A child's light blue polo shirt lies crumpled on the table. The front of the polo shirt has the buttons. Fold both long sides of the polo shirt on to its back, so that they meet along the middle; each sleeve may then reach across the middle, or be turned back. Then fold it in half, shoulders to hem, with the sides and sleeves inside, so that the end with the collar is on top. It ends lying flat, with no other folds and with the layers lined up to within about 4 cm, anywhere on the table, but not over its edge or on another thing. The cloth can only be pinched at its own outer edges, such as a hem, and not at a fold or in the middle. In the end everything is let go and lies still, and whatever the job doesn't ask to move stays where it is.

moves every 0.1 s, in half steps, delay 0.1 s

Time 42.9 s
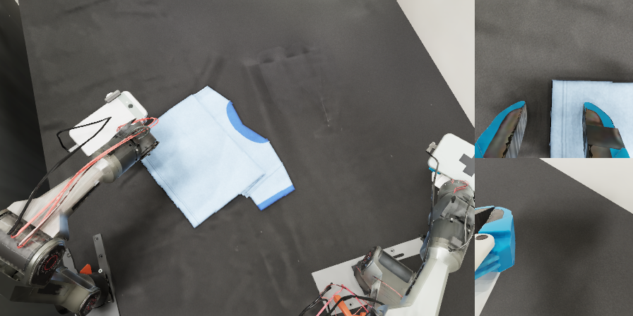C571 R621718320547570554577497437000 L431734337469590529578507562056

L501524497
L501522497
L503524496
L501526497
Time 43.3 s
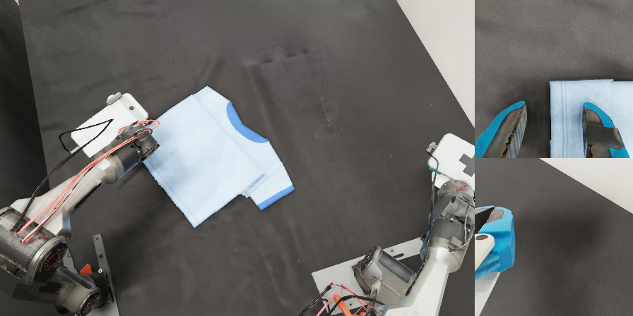C571 R621718320547570554577497437000 L431736338469590529578507562056

L500500500500500500500
L500500500
hold
L503504501
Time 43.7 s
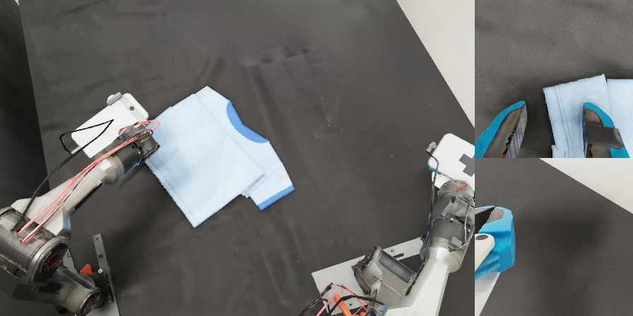C571 R621718320547570554577497437000 L431736338469590530578506562056

L503504501
L503504501
L504496498499502498500
L506488494498504496500
L504490495498504496494
L504494495500502496494
L502494495501500497488
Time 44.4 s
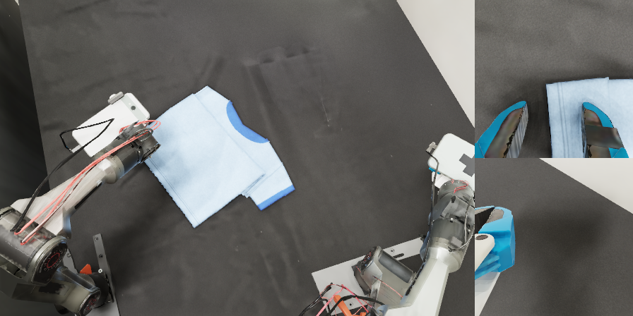C571 R621718320547570554577497437000 L432736338469590530580507560053

L502496495501498497488
L502496495501498497488
L500496496501498497488
L500496496501498497488
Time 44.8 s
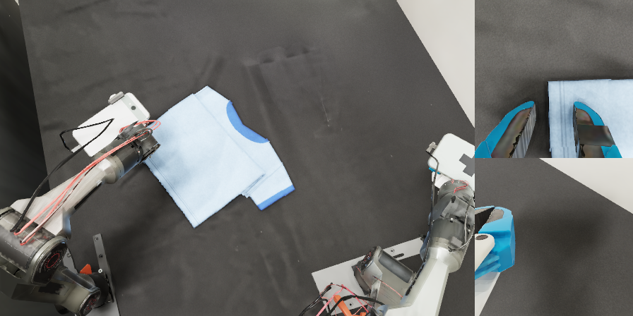C571 R621718320547570554577497437000 L432736338470590530580507560035

L500496496501498497488
L500498496501500497488
L500500496499500498488
L501500497500500500490
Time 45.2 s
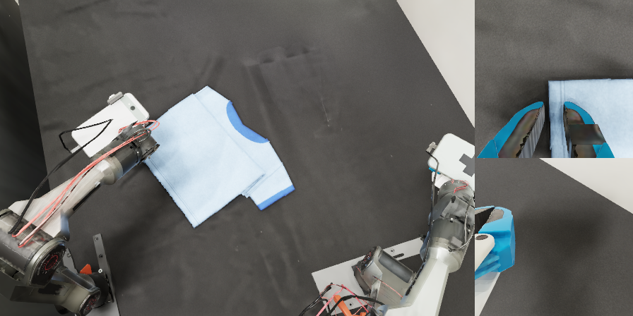C571 R621718320547570554577497437000 L432735337470591530580506560016

L500500500500500500492
L499500503500500500493
L499500503500500500495
L499500503500500500495
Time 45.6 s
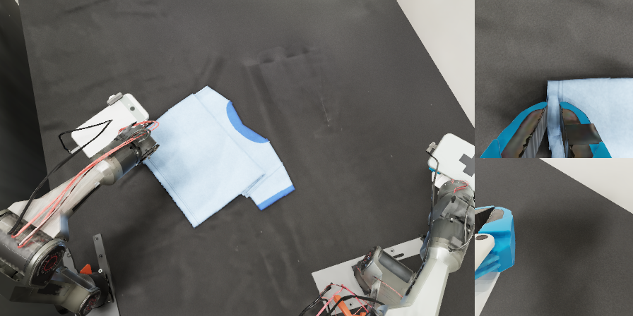C571 R621718320547570554577497437000 L432735337470591530579506560010

L499500503502500499504
hold
hold
hold
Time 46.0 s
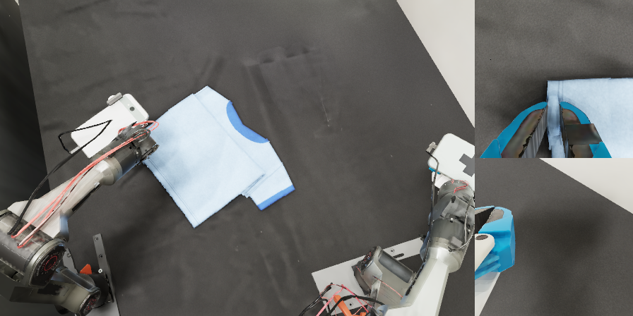C571 R621718320547570554577497437000 L432735337470591530579506561010

hold
L526460493507506492500
L550420486513514482500
L572392481517520477500
L585388476519524476500
L593392474521524477500
